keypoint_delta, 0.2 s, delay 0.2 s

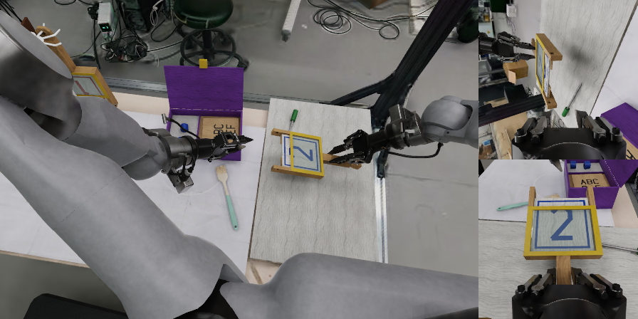R 255 787 419, -71 70 3, 5 0 100, 22. L 18 724 431, 76 51 41, -53 84 -8, 35. Camera 872, 0 88 47, 100 0 0

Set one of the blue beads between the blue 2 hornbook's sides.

R493506458519517533521518489 L477485530465530490487536493
